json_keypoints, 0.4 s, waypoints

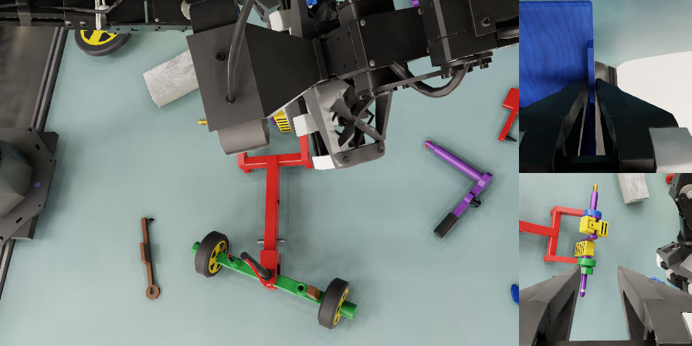R -10 -95 320, 28 63 -72, 85 19 49, 25. L 268 -94 179, 62 -71 -32, -2 -42 91, 4. Camera -244 -205 707, 34 29 -89, 10 -96 -27
{"right": {"points": [-43.9, -170.6, 406.7, -29.0, -99.3, 308.7, 9.1, -90.9, 330.9]}, "left": {"points": [193.1, -8.4, 216.9, 267.5, -99.2, 189.3, 268.0, -89.1, 167.7]}}

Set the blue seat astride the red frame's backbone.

{"right": {"points": [-115.6, -113.3, 365.4, -80.2, -35.9, 278.2, -56.5, -22.4, 309.9]}, "left": {"points": [154.6, -3.3, 255.9, 195.9, -109.7, 217.5, 203.6, -99.3, 202.2]}}
